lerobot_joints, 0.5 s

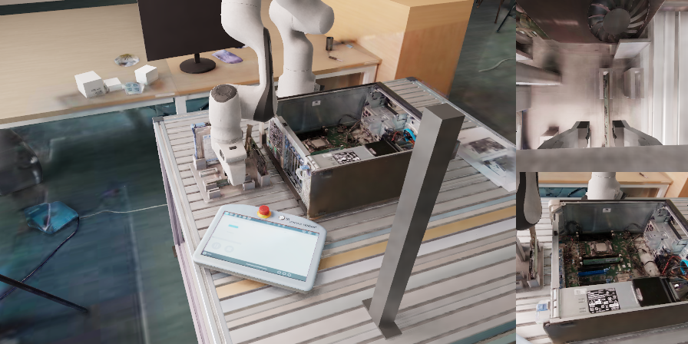R joints -18 39 13 -115 -19 152 -78, 585 -39 40, -2 -1 -100, 74 67 -2, 26. Camera 1487 402 812, -74 -28 -60, -36 93 0
{"j1.pos": -17.9, "j2.pos": 39.3, "j3.pos": 13.1, "j4.pos": -115.3, "j5.pos": -18.8, "j6.pos": 151.7, "j7.pos": -78.2, "grip.pos": 33}

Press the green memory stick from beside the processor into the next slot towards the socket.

{"j1.pos": -17.5, "j2.pos": 41.0, "j3.pos": 12.8, "j4.pos": -113.5, "j5.pos": -19.0, "j6.pos": 152.4, "j7.pos": -78.0, "grip.pos": 37}
